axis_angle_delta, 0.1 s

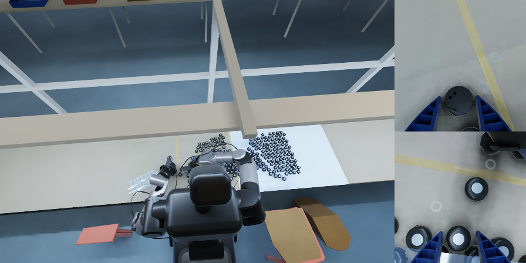R 309 75 27, -9 46 -88, 98 20 0, 36. L 401 208 13, 65 -18 -73, -27 -96 0, 37. Camera -95 21 1420, 49 -3 -87, -8 -100 -1

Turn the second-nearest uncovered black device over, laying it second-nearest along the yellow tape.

right position: 0.0 -0.1 -0.9; rotation: -0.12 0.67 -0.73 0.3; gripper: 3.7
left position: -0.4 -0.2 1.2; rotation: -0.84 0.43 0.33 3.1; gripper: 4.3
